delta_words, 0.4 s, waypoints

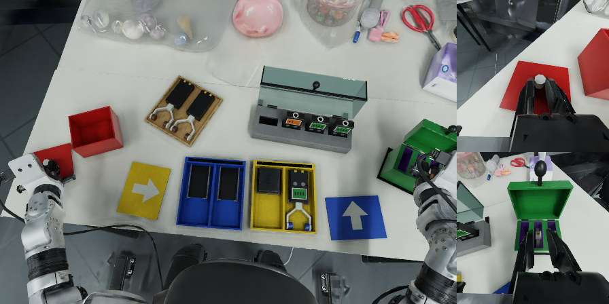R 411 589 185, 39 56 73, 88 1 -48, 19. L -425 673 218, -41 49 77, 88 1 47, 16. Camera 692, 0 94 35, 100 0 0

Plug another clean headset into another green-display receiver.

R right 4 down 25 away 10 tipnear 1 tipright 1 close 1 L right 0 tipaway 0 close 15
